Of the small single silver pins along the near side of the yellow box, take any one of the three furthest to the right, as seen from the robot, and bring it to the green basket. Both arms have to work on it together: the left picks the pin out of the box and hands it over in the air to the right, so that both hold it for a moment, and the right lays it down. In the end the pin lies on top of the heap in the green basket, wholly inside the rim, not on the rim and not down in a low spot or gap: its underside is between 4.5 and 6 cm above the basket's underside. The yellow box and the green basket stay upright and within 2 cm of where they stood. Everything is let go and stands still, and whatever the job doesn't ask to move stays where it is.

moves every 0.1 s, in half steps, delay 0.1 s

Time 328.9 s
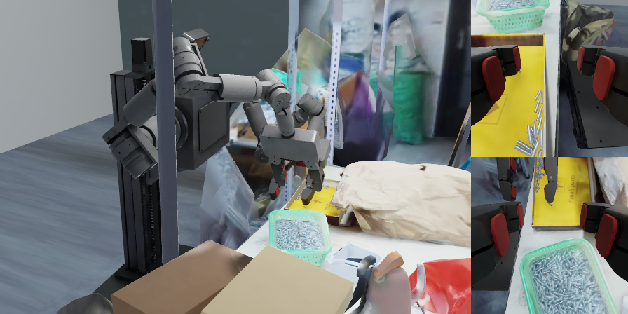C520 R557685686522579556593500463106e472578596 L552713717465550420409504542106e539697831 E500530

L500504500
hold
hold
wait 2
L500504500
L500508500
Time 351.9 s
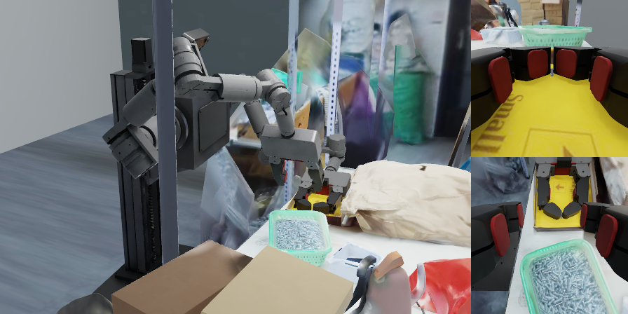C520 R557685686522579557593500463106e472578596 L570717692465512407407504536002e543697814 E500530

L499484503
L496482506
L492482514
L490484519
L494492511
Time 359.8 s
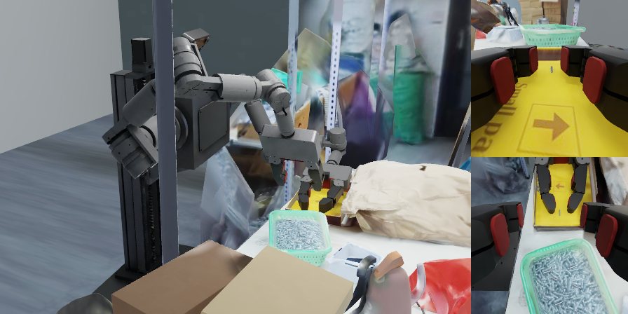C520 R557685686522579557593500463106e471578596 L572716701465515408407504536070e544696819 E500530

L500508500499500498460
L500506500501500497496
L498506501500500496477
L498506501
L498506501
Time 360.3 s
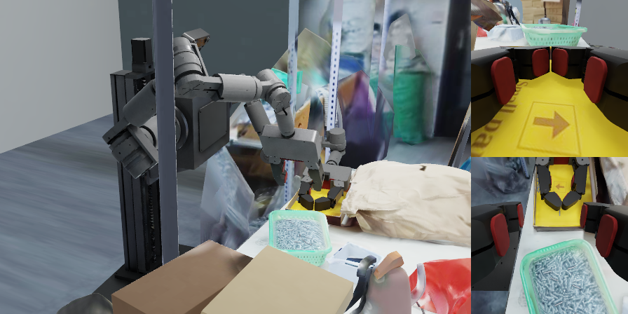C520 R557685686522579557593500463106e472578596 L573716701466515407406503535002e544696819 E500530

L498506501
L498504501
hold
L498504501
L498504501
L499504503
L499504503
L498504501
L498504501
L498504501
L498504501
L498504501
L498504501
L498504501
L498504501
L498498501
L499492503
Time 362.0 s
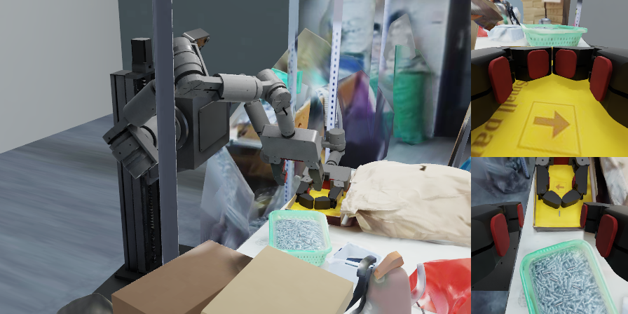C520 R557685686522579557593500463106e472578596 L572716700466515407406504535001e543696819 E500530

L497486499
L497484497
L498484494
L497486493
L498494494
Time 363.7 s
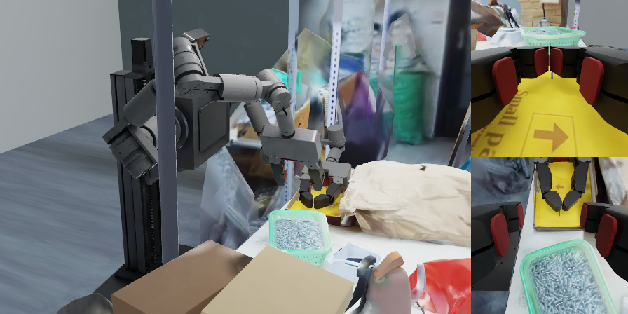C520 R557685686522579557593500463106e472578596 L571713700465516407407506536002e543696819 E500530

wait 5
L503500497500500500540
L507500495500500500540
L507500495501500502540
L507498495500500500540
L507500495500500500540
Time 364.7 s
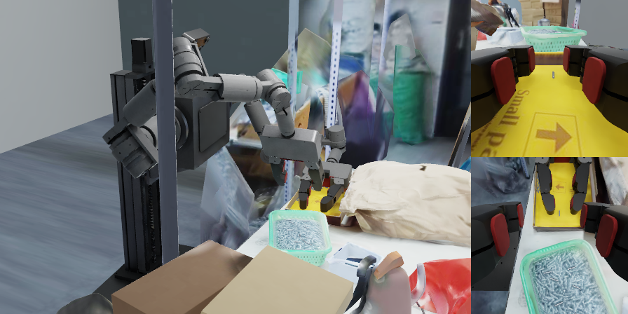C520 R557685686522579557593500463106e472578596 L572713699465516408407505536084e544696818 E500530

L505502496500500500524
L505502496500500500509
L503502497
L501502497
L500504500
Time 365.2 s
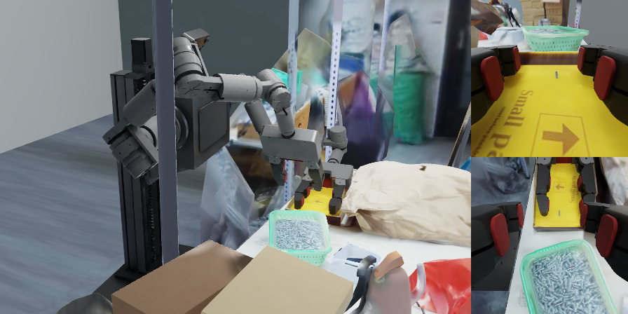C520 R557685686522579557593500463106e472578596 L573713698465515408407505536106e545695817 E500530

hold
L500504500
L499506498
L499504498
L502504499
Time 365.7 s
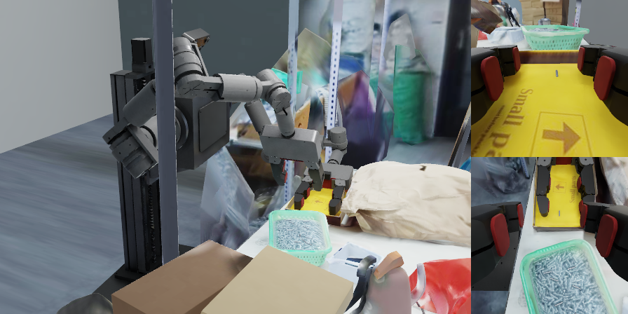C520 R557685686522579557593500463106e472578596 L573714698465515408407506536106e545695817 E500530

L500506500
L500506500
L500506500
hold
hold
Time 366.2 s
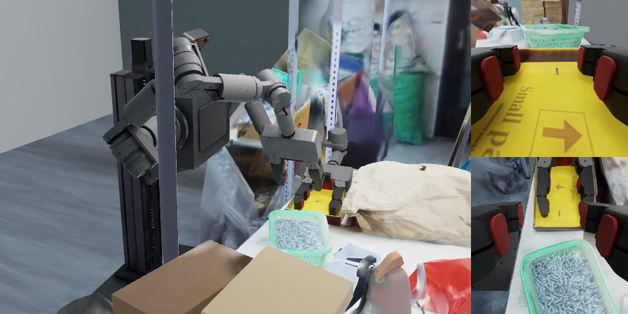C520 R557685686522579557593500463106e472578596 L573715698465515408407506536106e545695817 E500530

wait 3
L500504500500500500460
L499508498500500500460
L502508499500500500460
L500506500501500502460
L500506500
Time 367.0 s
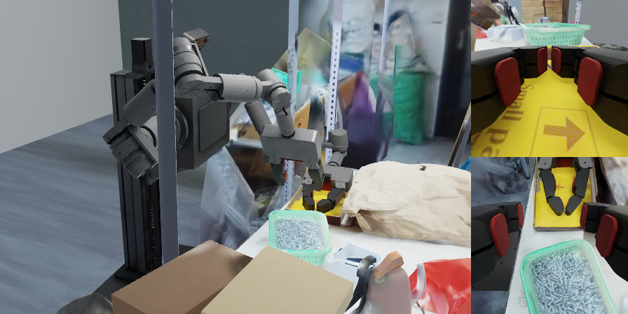C520 R557685686522579557593500463106e472578596 L573717698465515407407506536017e545695817 E500530

L500504500500500500492
L500502500499500498474
L500500500500500500500
L500500500 B500500500
L500502500500500500505
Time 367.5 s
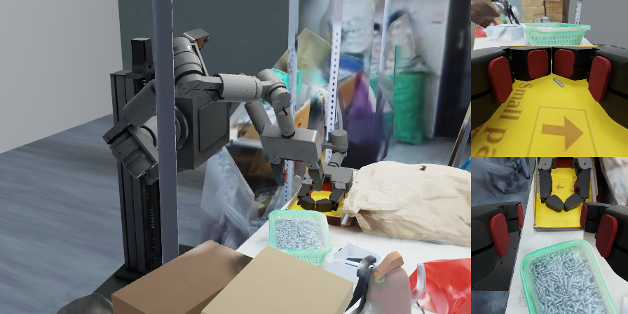C520 R557685686522579557593500463106e472578596 L573717697465515408407504536002e545695816 E500530

hold
hold
L500494500
L500490500
L499486498
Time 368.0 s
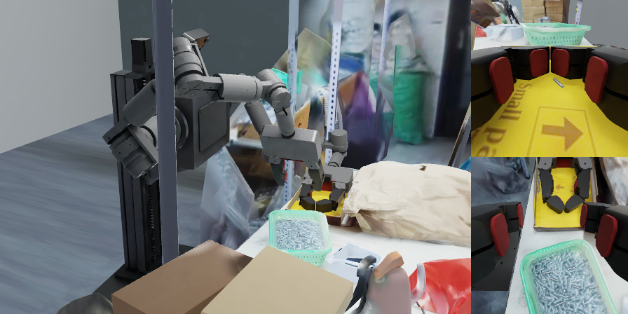C520 R557685686522579557593500463106e472578596 L573716697465515408407504536003e545695816 E500530

L498484494
L497486493
L497488493
L499494496
hold
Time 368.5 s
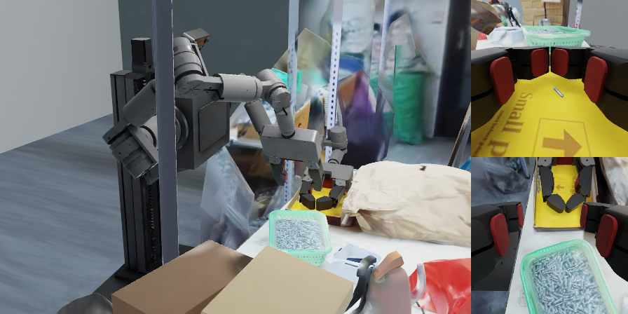C520 R557685686522579557593500463106e472578596 L573713696465516408407504536002e545695816 E500530

hold
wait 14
L494490502
L489478504
L486476508501500497500
L487476509
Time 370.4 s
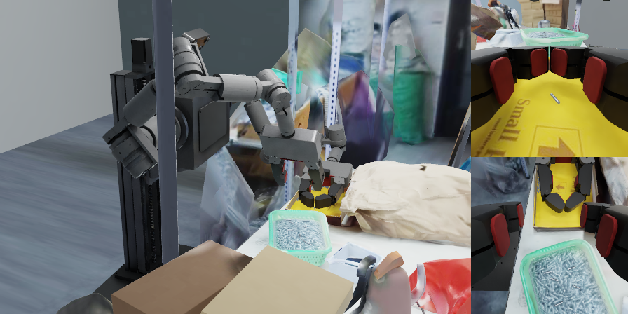C520 R557685686522579557593500463106e472578596 L571710696465516408407506536002e544696817 E500530

L490484506
L486492508508506499540
L478494510516512496540
L476494511517514494540
L480492516518508495540
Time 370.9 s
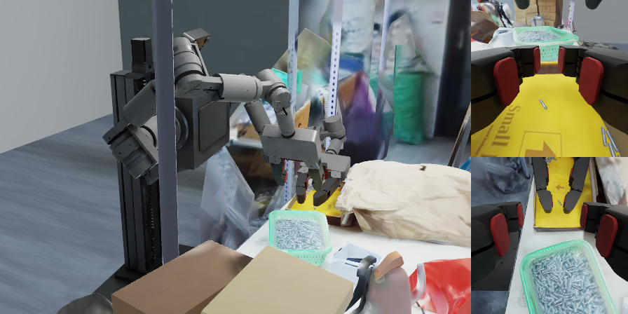C520 R557685686522579557593500463106e472578596 L566707699460524412409504542064e546694819 E500530

L484490521520502497540
L485490523519500495524
L490496512512502498509
L494494513513500501500
L496492519518498502500
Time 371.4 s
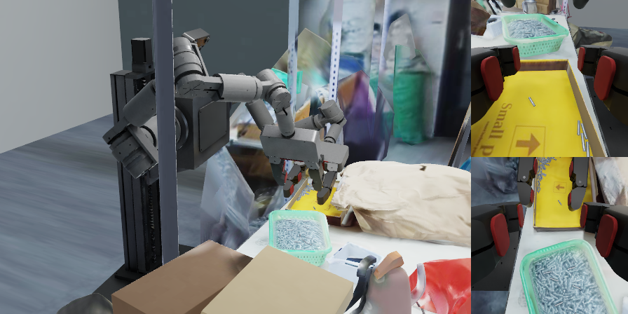C520 R557685686522579557593500463106e472578596 L563705703459538417410499544106e551690821 E500530

L497492520518496502500
L498494518513496501500
L498496516515496505500
L496496517517496506500
L497496514517496506500
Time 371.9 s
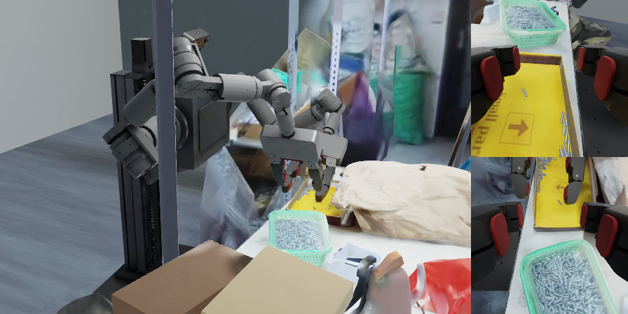C520 R557685686522579557593500463106e472578596 L562703708460548422409490540106e555686823 E500530

L500496511512496504500
L497500508516492509500
L492504507522486513500
L493506505520484514500
L496508501517484511500
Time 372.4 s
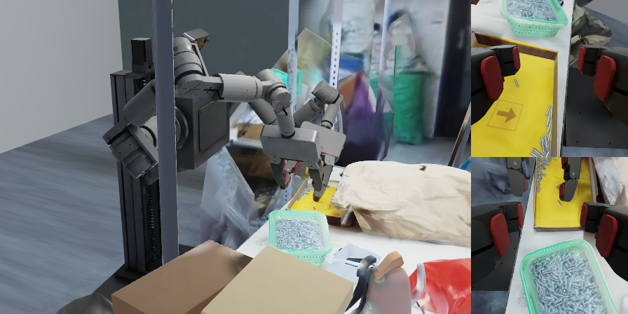C520 R557685686522579557593500463106e472578596 L561703710462556427408477531106e558682823 E500530

L498506501514486508500
L498506501509488507500
L498506501507490506500
L497506499505490507500
L499506498504492505500
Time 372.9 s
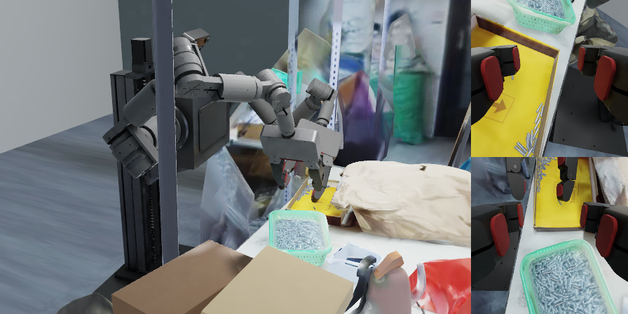C520 R557685686522579557593500463106e472578596 L560704710466561428407468517106e558682823 E500530

L500506500504492505500
L500506500504492505500
L500504500
L500504500
L500504500
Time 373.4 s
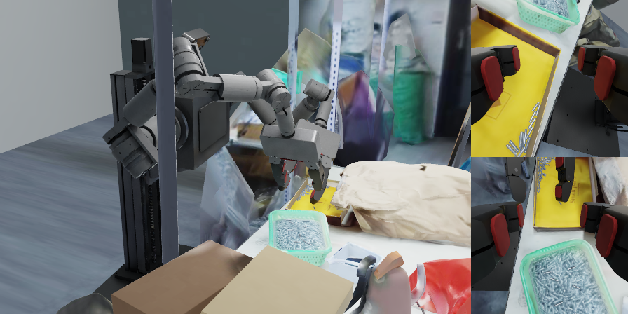C520 R557685686522579557593500463106e472578596 L560706710468562428407465512106e558683824 E500530

L500504500
L500504500
L500506500
L500506500
L500506500
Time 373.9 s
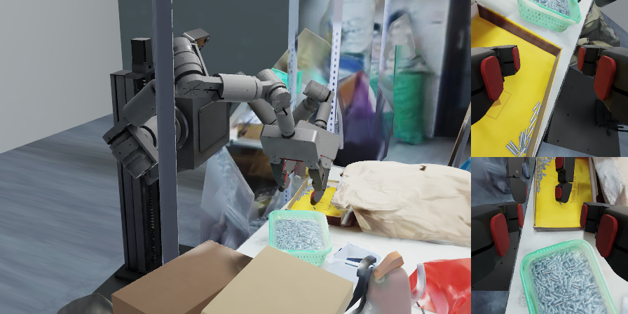C520 R557685686522579557593500463106e472578596 L560707710468562428407465511106e557683824 E500530

L500506500
hold
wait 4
L501502502
L501506504
L501508502
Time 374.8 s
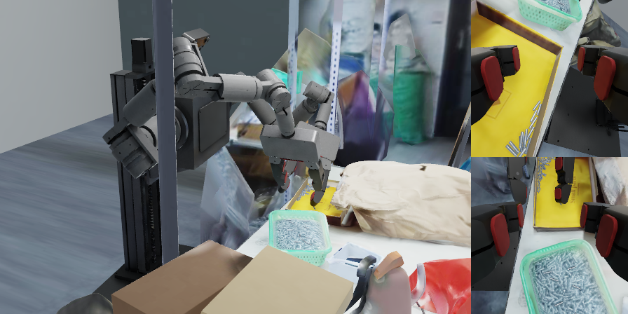C520 R557685686522579557593500463106e472578596 L560708710468562428407465512106e557684824 E500530

L500508500
L500506500499504498500
L499506503499508496500
L499506503498508494500
L497506499495510493500
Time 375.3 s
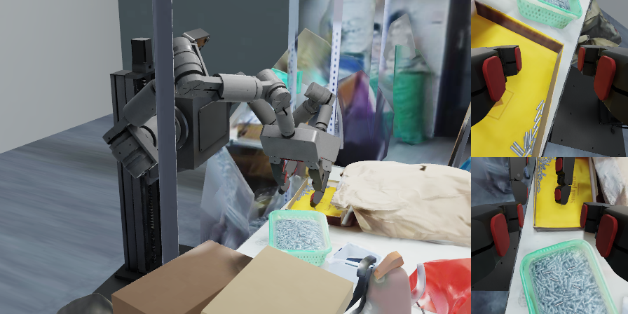C520 R557685686522579557593500463106e472578596 L560709710467562428407468515106e556684824 E500530

L497506497493512492500
L496506495493512494500
L495506493493514494500
L497506493491514493500
L497508493491514493500
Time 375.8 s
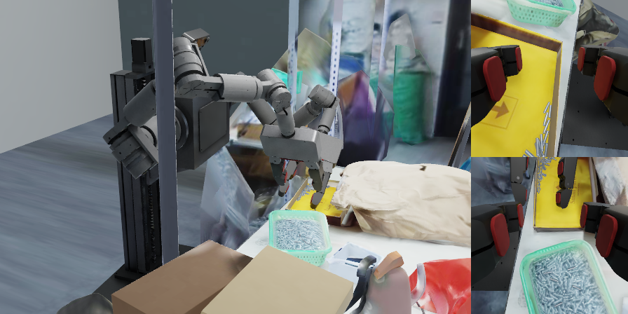C520 R557685687522579557593500463106e472578596 L559711709463559428407477529106e556684823 E500530

L496508491491516493500
L496508489491516493500
L498508488488516492500
L498510488488516492500
L498510488491514493500
